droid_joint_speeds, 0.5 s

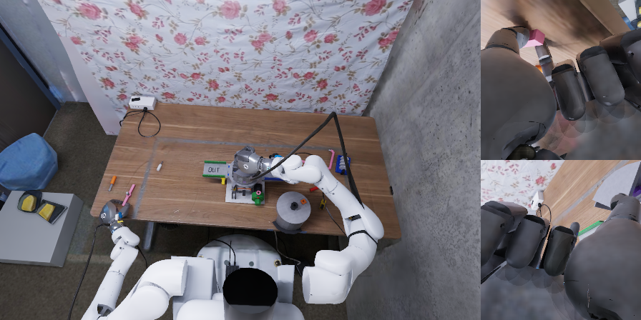R joints -16 -47 -35 -128 -87 58 15, 524 3 257, 87 1 -49, 0 -100 -3, 53, tips -65 -133 230, -62 -198 232, -21 -142 134, -1 -145 130, 17 -145 120. L joints 100 40 -15 -108 -8 27 35, 378 577 9, 49 -10 -86, 20 98 0, 10, tips -71 157 213, -72 177 213, -35 150 115, -15 151 116, 7 157 113. Camera -93 26 1264, 51 0 -86, 5 -100 2

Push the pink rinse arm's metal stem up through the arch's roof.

[0.00, 0.00, 0.00, 0.00, 0.00, 0.00, 0.00, 0.40, 0.000, 0.000, 0.000, 0.000, 0.000, 0.000, 0.000, 0.000, 0.000, 0.000, 0.000, 0.000, 0.000, 0.000, 0.000, 0.08, 0.02, -0.10, -0.14, -0.03, 0.10, -0.02, 1.00, 0.000, 0.000, 0.000, 0.000, 0.000, 0.000, 0.000, 0.000, 0.000, 0.000, 0.000, 0.000, 0.000, 0.000, 0.000]
